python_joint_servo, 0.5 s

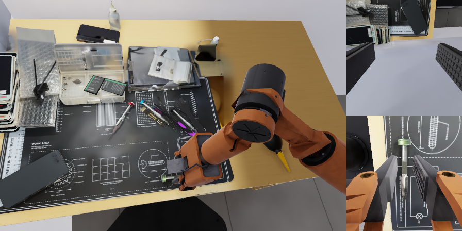R joints 132 -93 -144 -82 37 100 -31, 288 -8 38, 0 15 -99, 100 0 0, 21. L joints -133 -102 -113 116 -134 147 142, 382 391 339, -3 -1 -100, -100 2 3, 73. Camera 200 88 608, 40 -17 -90, -13 -98 13
right.servo_j([2.296, -1.617, -2.506, -1.426, 0.653, 1.751, -0.550])
right.gripper.move(0.021)
left.servo_j([-2.313, -1.772, -1.969, 2.022, -2.331, 2.567, 2.476])
left.gripper.move(0.073)

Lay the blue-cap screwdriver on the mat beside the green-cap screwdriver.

right.servo_j([2.454, -1.763, -2.369, -1.145, 0.537, 1.748, -0.288])
right.gripper.move(0.023)
